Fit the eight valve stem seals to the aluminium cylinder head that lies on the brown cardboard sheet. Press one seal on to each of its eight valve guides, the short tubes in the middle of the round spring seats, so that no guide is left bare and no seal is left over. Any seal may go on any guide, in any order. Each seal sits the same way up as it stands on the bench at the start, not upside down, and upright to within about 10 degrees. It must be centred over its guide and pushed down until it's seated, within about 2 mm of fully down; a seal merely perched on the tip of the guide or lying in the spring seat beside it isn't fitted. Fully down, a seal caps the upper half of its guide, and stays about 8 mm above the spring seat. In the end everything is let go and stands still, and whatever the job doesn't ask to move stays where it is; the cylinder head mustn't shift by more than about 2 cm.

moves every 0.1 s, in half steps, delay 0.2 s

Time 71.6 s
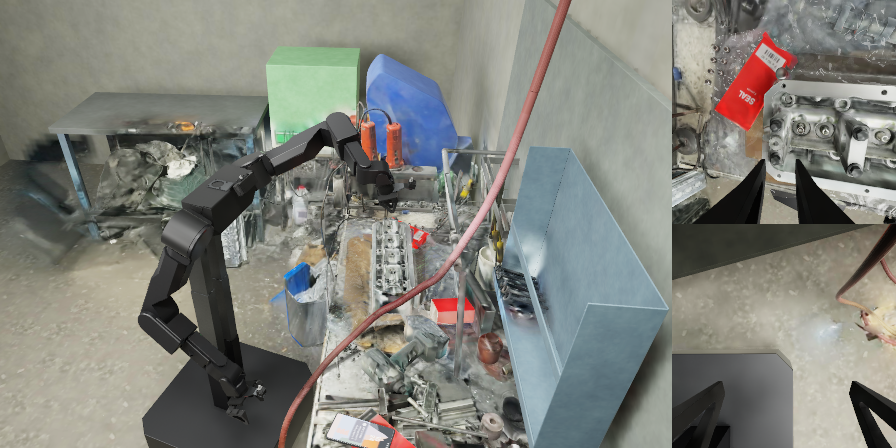C534 R428889522541590484464500407100e346803548 L549750638528595515501515401023e498687688

L522510569493514498500
L527510582490510497500
L521504560492502497500
L532512550492502497500
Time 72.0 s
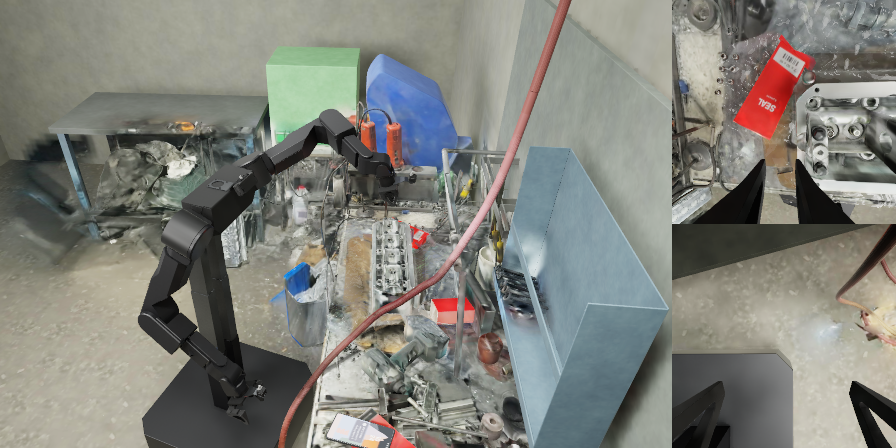C534 R428889522541590484464500407100e346803548 L552752650528596507490510401023e491689701

L546520542490514497500
L553532561489510498500
L535532559492498501500e491536527
L538532548494500500500e499534515
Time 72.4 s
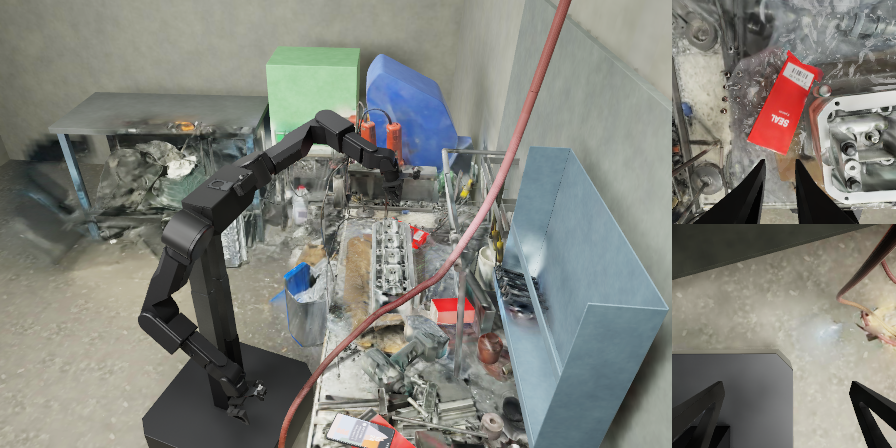C534 R428889522541590484464500407100e346803548 L559753658531595498481505402023e487693708

L550534530490512497500
L560544546489510500500
L541532540494500502500
L542532542494500500500
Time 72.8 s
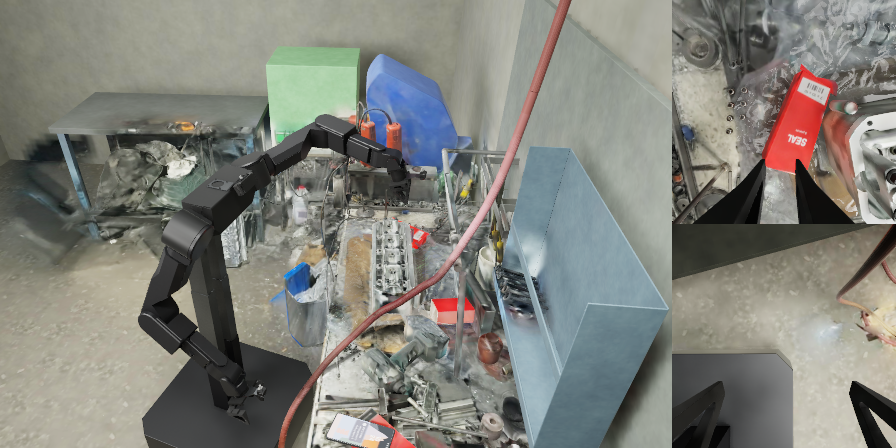C534 R428889522541590484464500407100e346803548 L566759665531594490473499404023e487699711

L549534528489512498500
L562548545491508499500
L544536541
L541536536494502500500
